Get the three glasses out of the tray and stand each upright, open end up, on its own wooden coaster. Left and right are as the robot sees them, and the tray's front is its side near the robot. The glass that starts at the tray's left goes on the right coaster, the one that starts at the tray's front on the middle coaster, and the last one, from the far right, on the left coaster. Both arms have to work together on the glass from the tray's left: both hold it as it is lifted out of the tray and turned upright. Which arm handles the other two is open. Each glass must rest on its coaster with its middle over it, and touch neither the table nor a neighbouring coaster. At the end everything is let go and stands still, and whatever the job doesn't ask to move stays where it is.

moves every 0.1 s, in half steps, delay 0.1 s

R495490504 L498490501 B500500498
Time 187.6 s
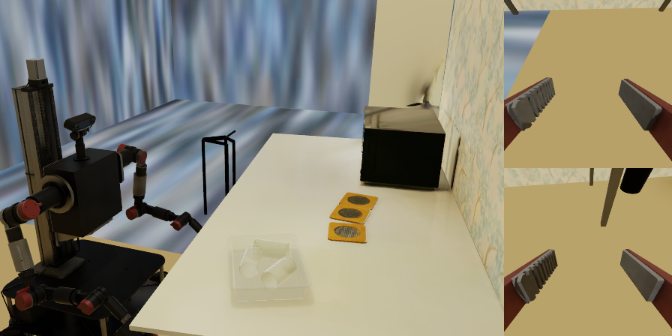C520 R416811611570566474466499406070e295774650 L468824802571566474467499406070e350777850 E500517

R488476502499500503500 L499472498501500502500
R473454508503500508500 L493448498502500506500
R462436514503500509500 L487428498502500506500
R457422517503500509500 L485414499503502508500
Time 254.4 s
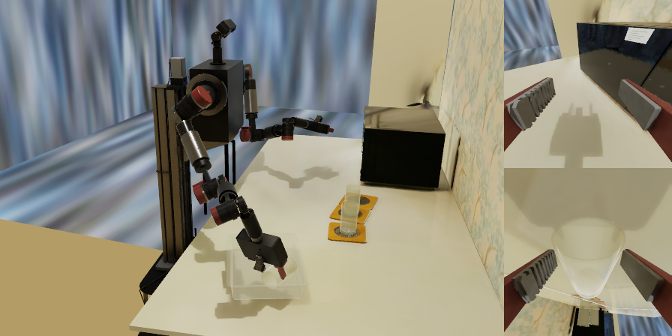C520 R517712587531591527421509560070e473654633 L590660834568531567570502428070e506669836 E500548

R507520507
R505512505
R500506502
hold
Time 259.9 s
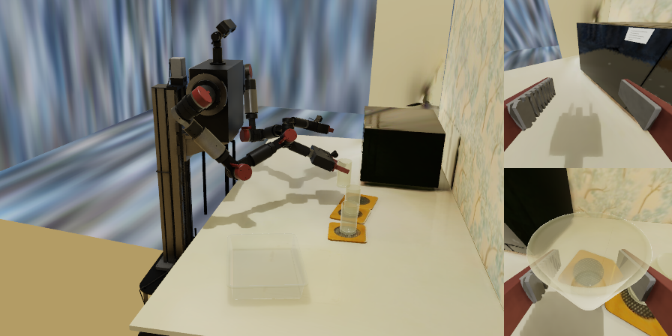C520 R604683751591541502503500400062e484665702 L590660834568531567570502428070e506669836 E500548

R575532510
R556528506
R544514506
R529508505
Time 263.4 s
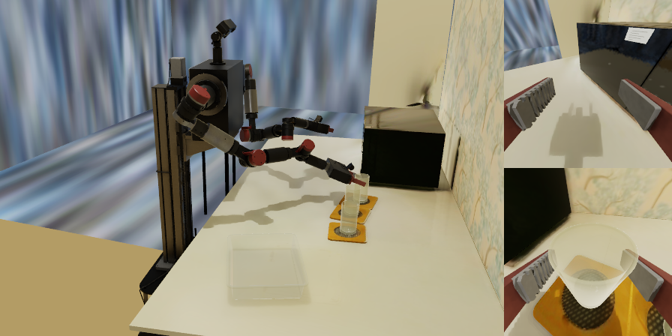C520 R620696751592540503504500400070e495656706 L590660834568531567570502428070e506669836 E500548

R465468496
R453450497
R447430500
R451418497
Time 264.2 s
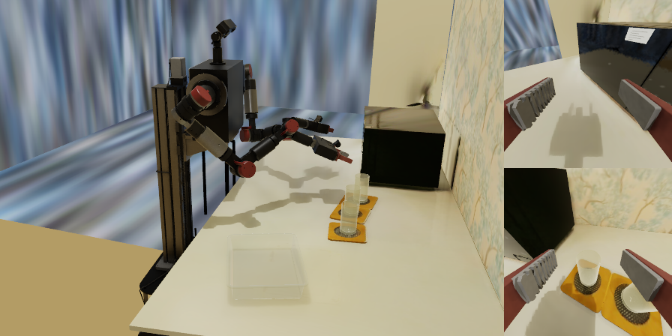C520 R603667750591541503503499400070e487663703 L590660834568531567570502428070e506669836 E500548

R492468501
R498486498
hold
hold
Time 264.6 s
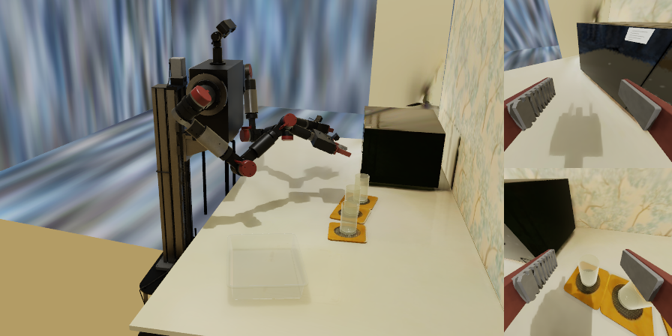C520 R602663750591540503503500400070e487663703 L590660834568531567570502428070e506669836 E500548

hold
hold
hold
hold
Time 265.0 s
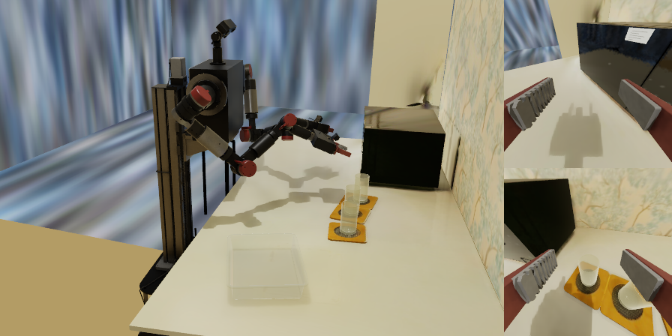C520 R602663750591540503503500400070e487663703 L590660834568531567570502428070e506669836 E500548

hold
hold
hold
hold
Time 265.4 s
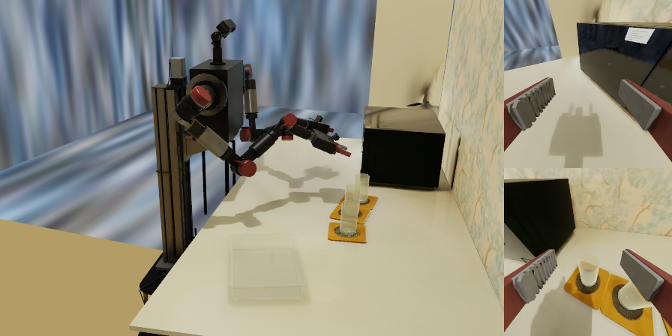C520 R602663750591540503503500400070e487663703 L590660834568531567570502428070e506669836 E500548

hold
hold
hold
hold
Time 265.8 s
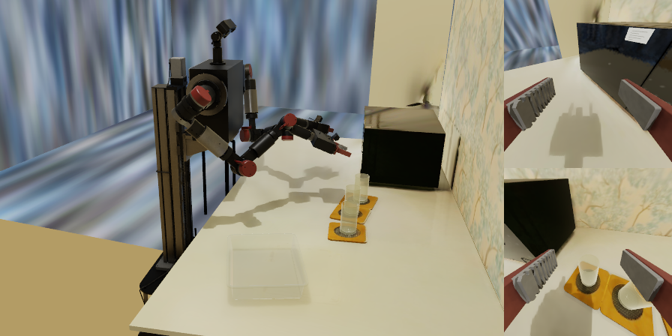C520 R602663750591540503503500400070e487663703 L590660834568531567570502428070e506669836 E500548

done
